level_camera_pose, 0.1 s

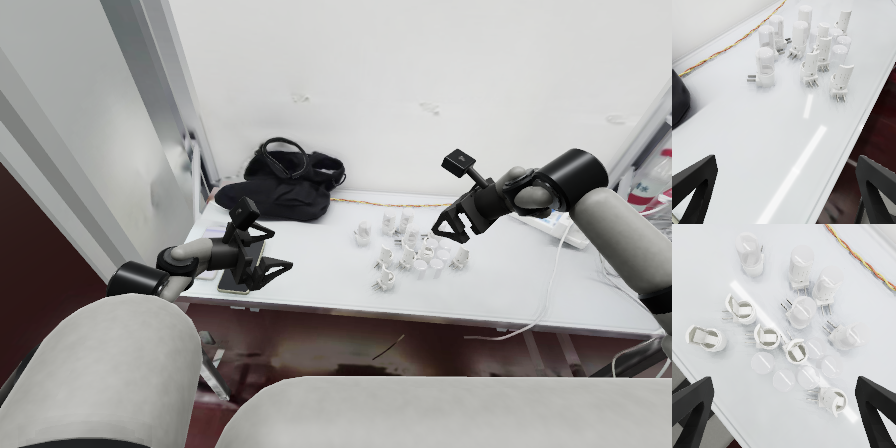R 231 464 467, -39 82 42, 72 -1 69, 89. L -110 500 415, 79 43 44, 48 0 -87, 89. Base. Camera 645, 1 72 70, 100 -1 0
R558616367461582542572499569089 L472625354579543544548500413089 B500500500

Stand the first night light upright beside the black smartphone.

L473625354579543544548500412089 B510498502
